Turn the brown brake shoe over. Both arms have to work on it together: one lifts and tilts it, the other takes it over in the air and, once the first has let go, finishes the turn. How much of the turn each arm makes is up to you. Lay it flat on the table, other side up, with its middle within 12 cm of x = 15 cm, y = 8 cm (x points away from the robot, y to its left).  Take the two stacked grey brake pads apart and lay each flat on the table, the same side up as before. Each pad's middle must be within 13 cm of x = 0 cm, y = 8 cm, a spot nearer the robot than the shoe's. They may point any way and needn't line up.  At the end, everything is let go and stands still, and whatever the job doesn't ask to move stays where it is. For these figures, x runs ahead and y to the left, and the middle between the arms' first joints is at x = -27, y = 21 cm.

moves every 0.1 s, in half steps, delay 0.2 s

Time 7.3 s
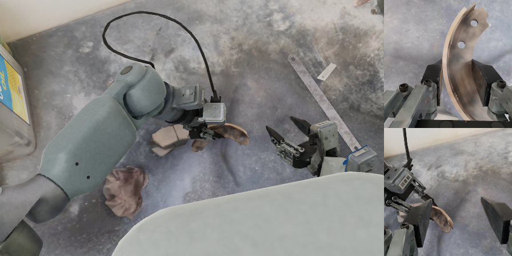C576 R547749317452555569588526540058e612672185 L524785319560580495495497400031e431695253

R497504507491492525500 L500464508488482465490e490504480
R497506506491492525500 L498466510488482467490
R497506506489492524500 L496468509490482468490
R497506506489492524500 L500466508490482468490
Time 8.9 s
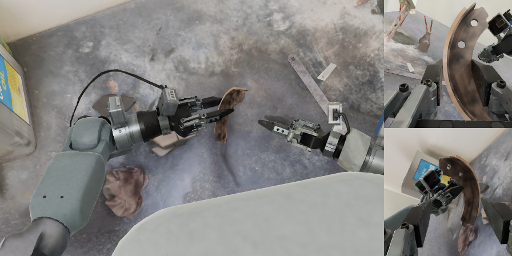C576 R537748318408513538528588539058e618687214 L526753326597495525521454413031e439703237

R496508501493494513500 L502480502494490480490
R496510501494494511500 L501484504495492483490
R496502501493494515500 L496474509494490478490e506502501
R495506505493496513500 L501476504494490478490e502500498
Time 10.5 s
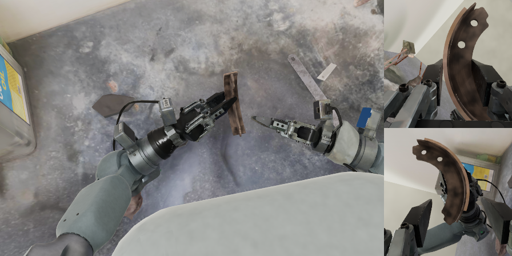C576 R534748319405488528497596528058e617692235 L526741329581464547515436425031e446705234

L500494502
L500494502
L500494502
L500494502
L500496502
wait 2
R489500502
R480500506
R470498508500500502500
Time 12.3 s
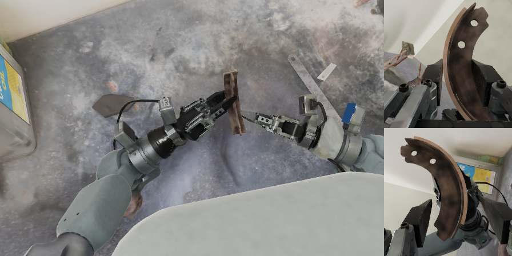C576 R526749321405488528496596528058e615694238 L526741329580463547515436425031e446705234

R483494503e504498513
R489496502500498502460e504498513
R494500497500498500460
R498500500500500500460
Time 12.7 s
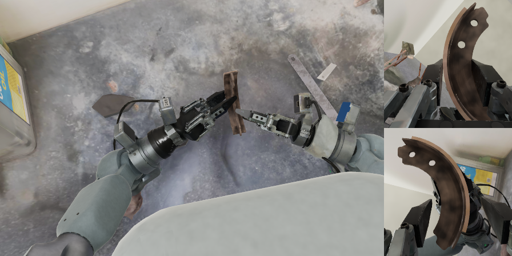C576 R523748322405487528495596528052e615694239 L526741329580463547515436425031e446705234

R498500500500500500470
R498502500500500500470
R498502500500500500469
hold
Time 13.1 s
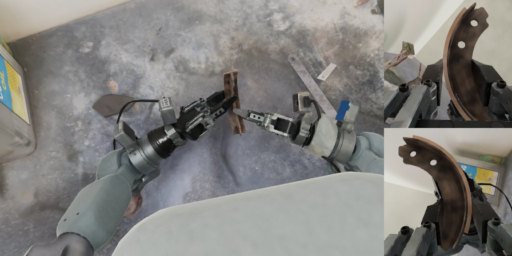C576 R523747322405487528495596528031e615694240 L526741329580463547515436425031e446705234

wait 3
L500500498500502498528
L500500498500502498528
L502502500500500500524
R500494500 L498510500498498502508
R500494500 L498510500
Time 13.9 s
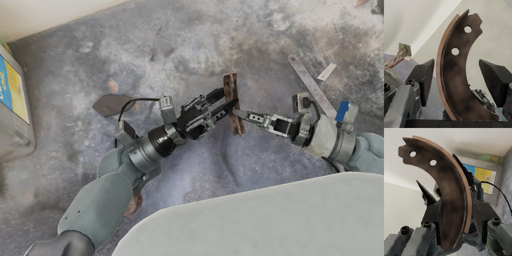C576 R523749322405488528496596528031e615694240 L526739329580461545513437424053e447705235

R500494500 L498510500
R500494500 L498508500
R498494500 L498508500
R502496500 L490508498
R508498502 L482510497
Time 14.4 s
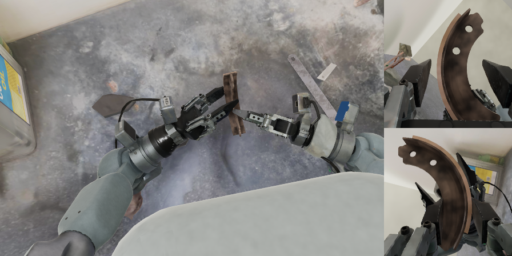C576 R523748322405487528495596528031e615694240 L526739329580461546513437424058e447705235

R513504507503498494490 L465514493497500504500
R520510510504498489490 L453514489497502506500
R521518516510496481490 L449520488499502514500e442486493
R517522519513494474490 L453526489500504520500e436482496
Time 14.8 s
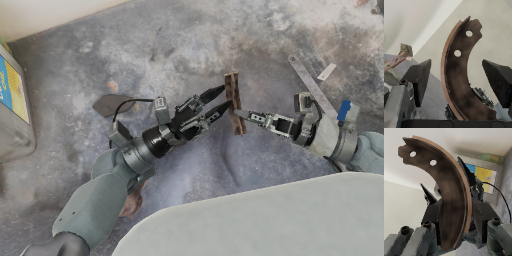C576 R524749322404489527497596529031e616693240 L522740328580462546513437424058e444705234

R514526525516492470490 L470534486501508527514
R510526522518490469490e527478532 L481536492500508533514
R510528524518490469490 L487536493501510535510
R508526520517488467490 L487534493501510535500
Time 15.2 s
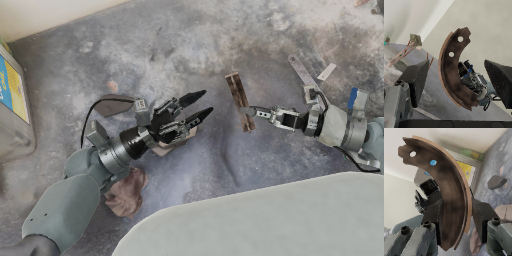C576 R528755326403506522514592538031e620690244 L513745327587475543521440423066e432701233

R508528522517490467490 L487536493501510535500
R508524522518490469490 L485536491501510535500
R508526522518490469490 L485538493501510535500
R508526524518490469490 L487536493501510535500
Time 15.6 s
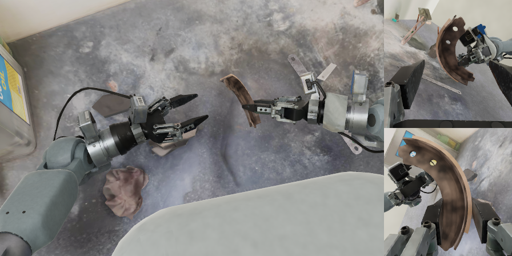C576 R531763330405528517532581550031e625685249 L510752326593497537530447420072e422696233

R508524524516490468490 L487536495501508535500
R508526522516490468490 L485536495503508535500
R508524522518490469490 L485538493503510535500
R508526522518490469490 L485536493501510535500
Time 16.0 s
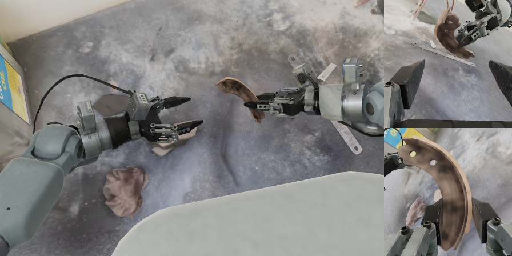C576 R534770334414548515546564561031e627683253 L507760325593521531537457417072e414691234

R508526524516488468490 L483536493501508535500
R508526524517490467490 L483536493503508535500
R507524526519490467490 L485536493503510535500
R506524522518488469490 L485536495501510535500
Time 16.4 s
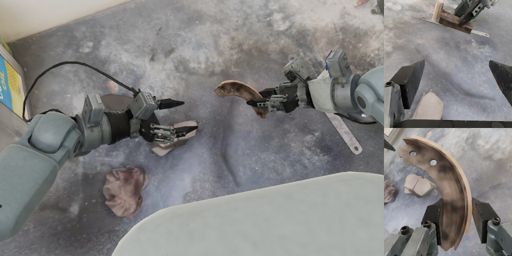C576 R537777338427566516555544571031e628681256 L504767324586543526541469414072e408687236

R508526524516490468490 L482536497501508535500
R508526524516490468490 L481536494503508535500
R502528521516490470490 L481536494503510535500
R502530521515490472490 L483536495501510535500
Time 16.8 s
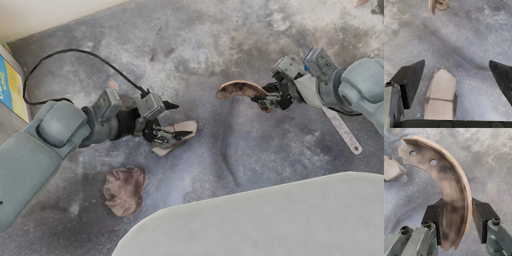C576 R540784343444581520557521579031e627681260 L501775323574564521542481411072e406684239

R501538516512494480490 L484534497502508533500e509502516
R500540512509496487490 L489530496503508529500e510504514
R505536507504498491490 L491524496502504521500
R505530507 L490518498503504517500
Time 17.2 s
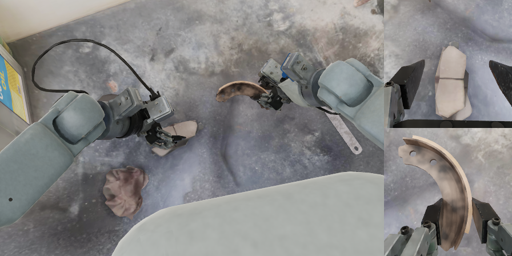C576 R541791346457587525555503584031e624683263 L498782322558580517539492408072e406683243

R502524509e493500515 L490516498501504515500
R505522507e495498513 L492514498500502510500
R505518505 L492512500500502508500
R505516507 L490514498502502509500
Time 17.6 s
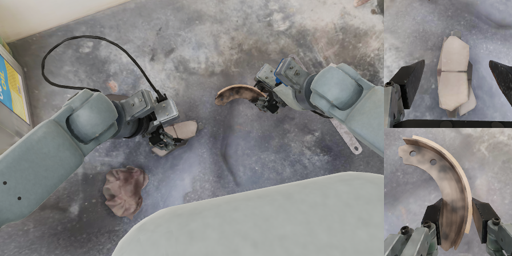C576 R541797346459588525554501584031e621685265 L497785322550585517537497407072e408683245

R501512504 L490512500500500508500
R503512505 L491512496500500508500
R503514507 L492510500500502508500
R501512506 L492510498501502506500
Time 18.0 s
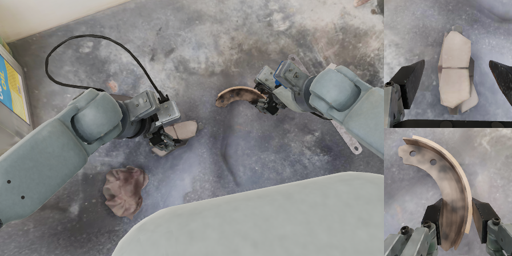C576 R541800346459588525554501584031e620685266 L496786322546587516536499407072e408683246

R501504504502500498528 L494508501
R503500505502500498528 L492510498
R501500504502500500524 L492508498
R502500502502500500507 L492508498
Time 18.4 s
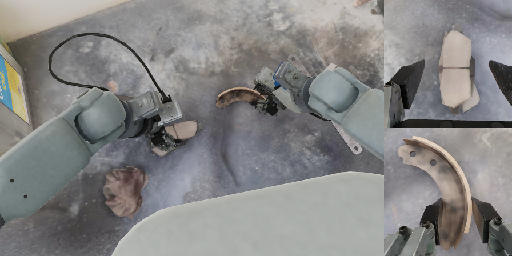C576 R541802346460588525554501584042e619686266 L496786322544588516535500406072e409683247

R504502503e503494507 L490508500
R506502501e502494509 L490508500
R506502503 L492508498
R507502503 L492508498
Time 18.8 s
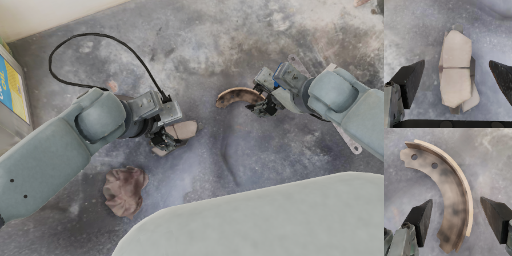C576 R541802346459587526554501584057e619686266 L496786322544588516535500406072e409683247

R504502503 L492508498
R504502503 L490508500
R506502503 L490508500
R506502503 L492506498
R504502503 L494506499
R504502503 L494506499
R506502503 L492506498
R506502501 L492506498
L494506499
L494506499
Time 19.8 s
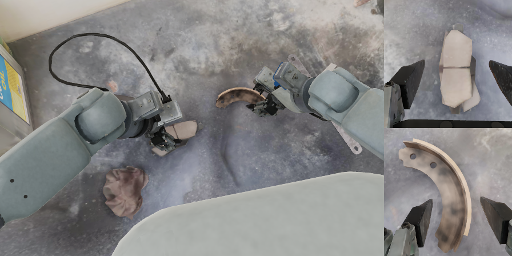C576 R541802347459588526554500584057e619685267 L496786322544588516535500406072e409683247

L492506498
L492506498
L494506499
L494506499
L492506498
L492506498
L494506499
L494506499
L492506498
L492506498
L494506499
L494506499
L492506498
L492506498
R500492500 L492510498
R500484500 L492514498
R500462500 L490524498500498502500
R502446500 L492532498
R516436503 L491540496499498504500
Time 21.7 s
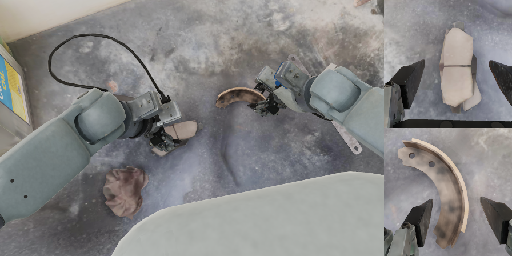C576 R542800347460588526554500584057e621684266 L495788322544588517535500406072e409683247

R522440500 L490540498
R523450498 L493534497
R519462497e528466503 L490528498
R519472497e525468507 L492524498
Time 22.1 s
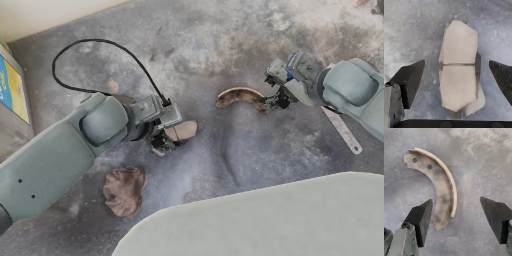C576 R546789347460588527555499584057e628678265 L495793322543589517536500407072e411685247

R518480499 L494520499
R511482498 L494516497
R509486498 L493514497
R508488500 L494514499
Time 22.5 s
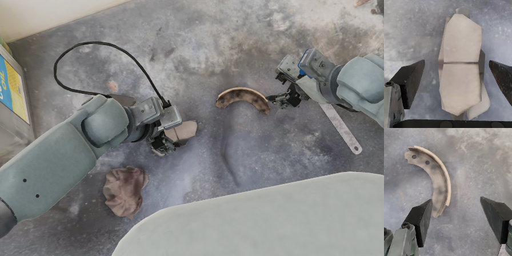C576 R551784346460588526555500584057e632673265 L495797322543589517536500407072e413686248

R508490500 L494512499
R508490500 L494512499
R509490498e511480508 L494512499
R504490499e510482512 L494510497
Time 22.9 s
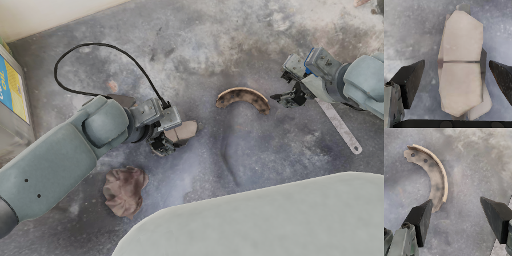C576 R553782346460588526554499584057e634670265 L495798322543589517536500407072e413687248

R500494500 L494508497500498502460
R496496501 L494508497500498502460
R496498501 L496506497500498502460e497494506
R496498501 L496504499500500500460e497494506
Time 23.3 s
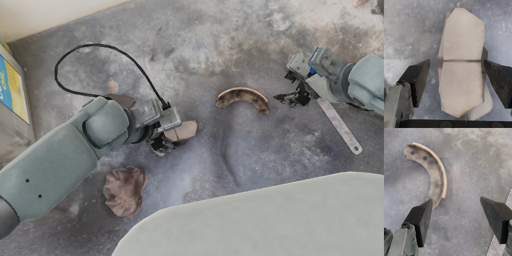C576 R555781346460588526554500584057e636668266 L494799322542589517536500407053e414687248

L494504499500500502460
L492504498500500502460
L492504498
L494504501
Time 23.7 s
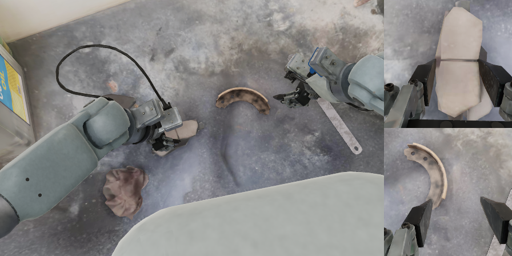C576 R555781346460588526554500584057e636668266 L495799322542589517536500407046e413686249

L494504499
L494504499
L494504501
L494504501
L492504498
L492504498
L494504499
L494506501
L494506501
L494504499
L494504499
L494504499
L494504499
L494504499
L494504499
L494504499
L496504499
L496504499
L496494499
L496486499
L509470496500496500490
L527454495502494498490
L559450491503490494490
L576458484501486494490
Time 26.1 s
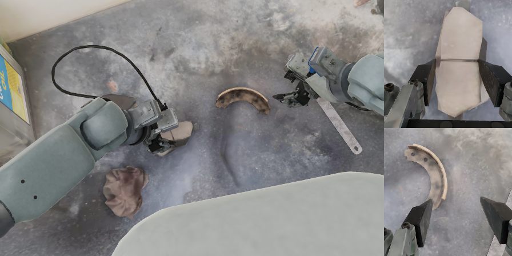C576 R554780346460588526554500584057e636668266 L493797321539590517538501408046e412686247

L564472484501490496490
L568480483501490494490
L570488485503482496490
L586490476501482496490
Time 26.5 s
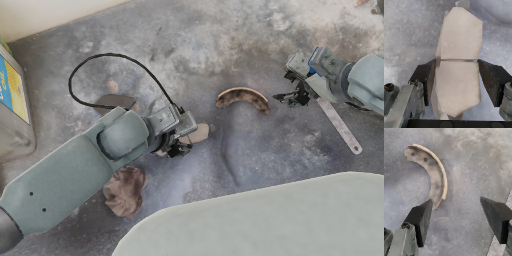C576 R554780346460588526554500584057e636668266 L502792317538590521546501411046e414689244

L565488480499490494490e506494532
L551488487502494498490
L561490489502484498490
L586490474501484496490e537510531
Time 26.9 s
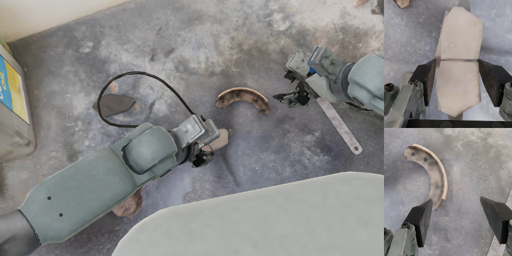C576 R554780346460588526554500584057e636668266 L514792313536590525556501417046e418691245

L563490481500494498490e523502529
L554494486502492498490
L561498489504484499490
L575500472499486496490e550526495
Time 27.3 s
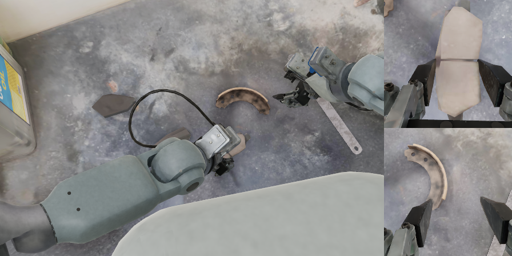C576 R554780346460588526554500584057e636668266 L524792310533590529564501423046e424693249

L557514476497490495490e541514512
L535522497502492498490
L527524497502492500490
L522520492e518498522
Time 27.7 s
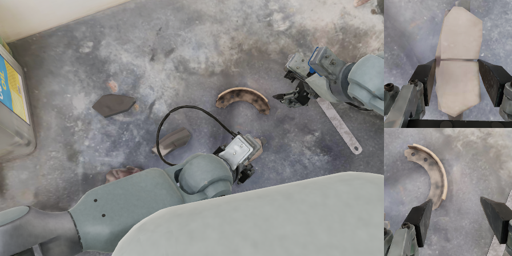C576 R554780346460588526554500584057e636668266 L535795306531589532571501430046e432697249

L515518499e508490534
L504514509
L507510507
L512508502
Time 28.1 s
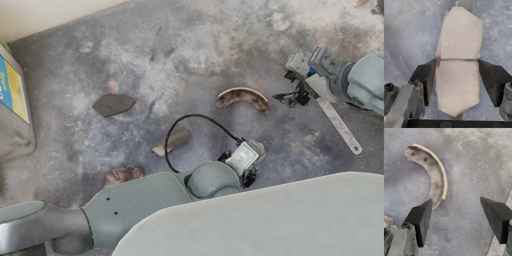C576 R554780346460588526554500584057e636668266 L537801305529590533573502431046e436697251

L512502502e503488527
L510504502e502486533
L509504506
L506506503
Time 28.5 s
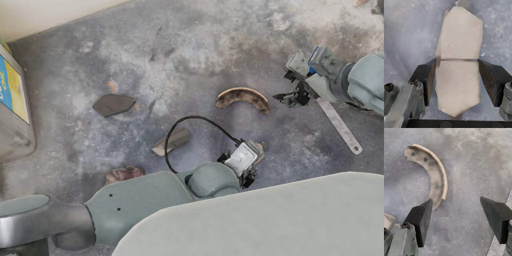C576 R554780346460588526554500584057e636668266 L537803305530590533573501432046e436697254

L502504498498500500526
L501502496498500500526e500496508
L501502496498500500523
L504500499500500500507
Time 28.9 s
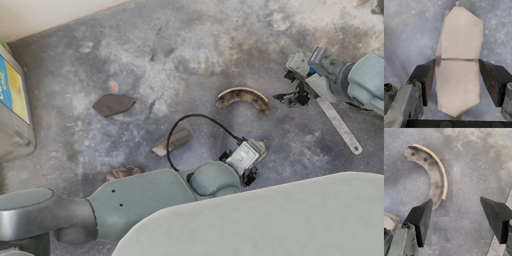C576 R554780346460588526554500584057e636668266 L538804306530589534573501431057e437696256

L504498501
L504498499
L504498499
L504498499
L504498499
L504498499
L504498499
L504498499
hold
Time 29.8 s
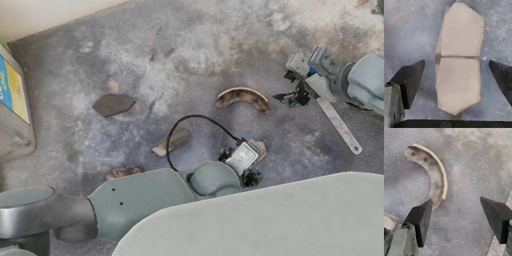C576 R554780346460588526554500584057e636668266 L538804305530589534573502431072e437695257

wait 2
L500492500
L500484500
L498466502
L493452507e473478523
L475446514500506500500e458462537
L458450516500512502500
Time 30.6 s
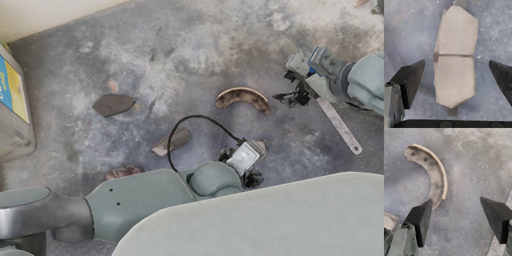C576 R554780346460588526554500584057e636668266 L538800305529590533573501432072e435694258

L439470519497514504500
L437484519498514502500
L437492521499512504500e457442543
L435498518499514504500e463438546
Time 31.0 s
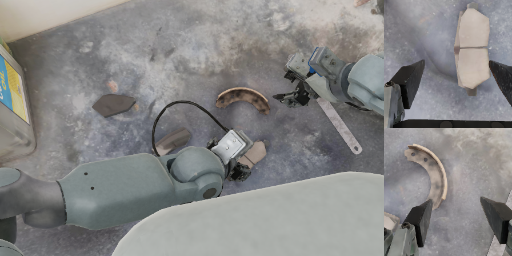C576 R554780346460588526554500584057e636668266 L529792307531590529568500426072e425686264

L433496522499516504500
L423502522497514506500
L426500523497514506500
L428500523499514506500e474444528
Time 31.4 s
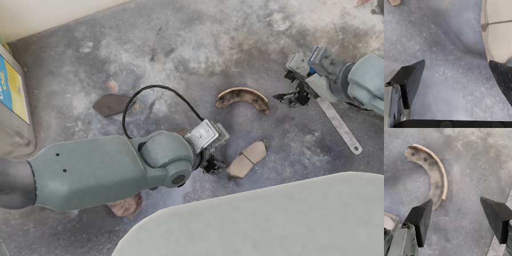C576 R554780346460588526554500584057e636668266 L516792310532592524560500420072e417675270

L433502522499512504500e478446528
L452502515499508504500
L457502514499506504500
L466500510500506502500
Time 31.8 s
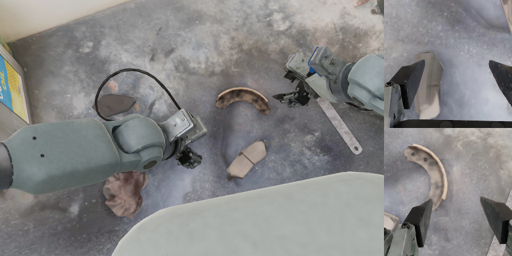C576 R554780346460588526554500584057e636668266 L504792313532593520553500415072e412666274

L463502513500506502500
L472502509e499472518
L475500512500502502500e502474521
L478500510501504504500
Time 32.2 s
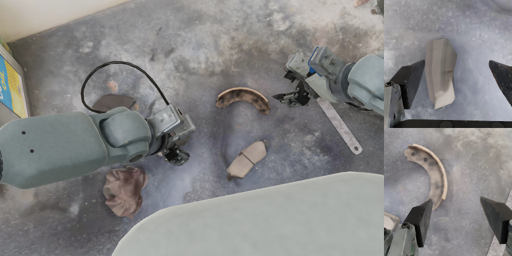C576 R554780346460588526554500584057e636668266 L498792315532593517549499413072e410662275

L487500506
L489500504
L485500505500504500500
L480500506e500482512
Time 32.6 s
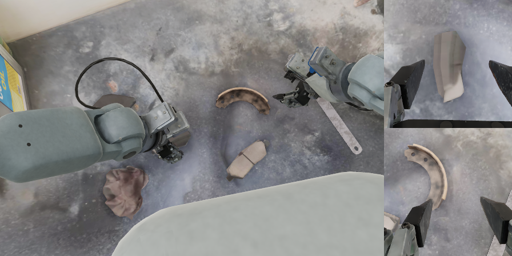C576 R554780346460588526554500584057e636668266 L495792316531593517547500412072e410659278

L482500507e504482513
L491500504
L497500506
L497500504
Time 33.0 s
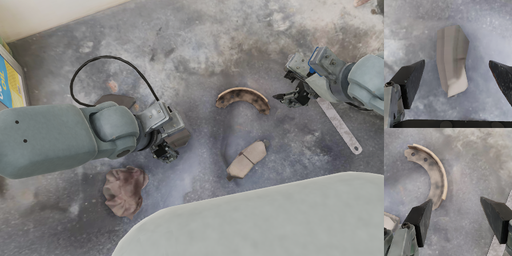C576 R554780346460588526554500584057e636668266 L492792316532593516546500411072e410656279

L497498504
L497498504
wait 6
L500510500500502502500
L500520502
L500530502
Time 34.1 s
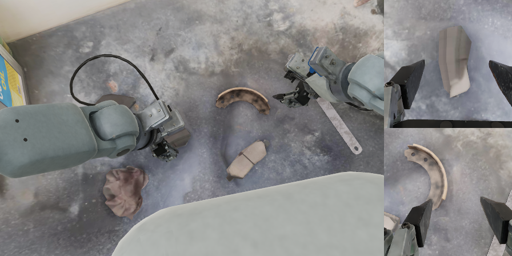C576 R554780346460588526554500584057e636668266 L492792317531594516546500411072e411656279

L498532500
L498528498
L500522500
L500520500
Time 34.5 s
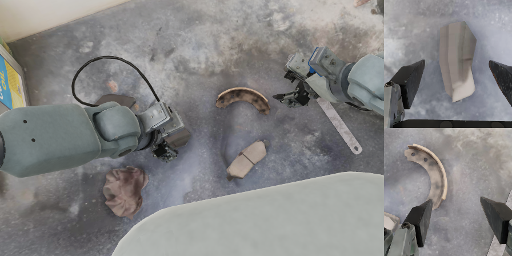C576 R554780346460588526554500584057e636668266 L492797317531594516545500411072e413659280

L500514500
L500514498
L502514498
L503516496
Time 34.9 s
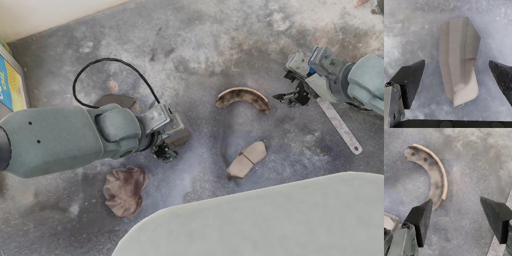C576 R554780346460588526554500584057e636668266 L492801317531594516545500411072e415661280

L502512498
L500506498498500500460
L500502500500500500460
L502502500500500500460
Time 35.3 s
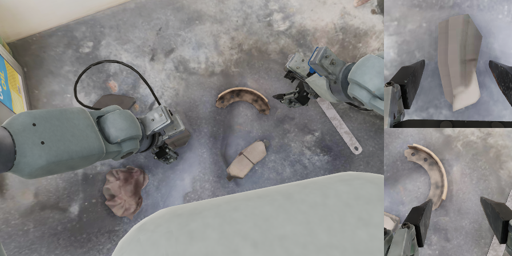C576 R554780346460588526554500584057e636668266 L492803317531594516545500411066e416662280

L502500500500500500460
L502500500500500500460
L502500500500500500460
hold
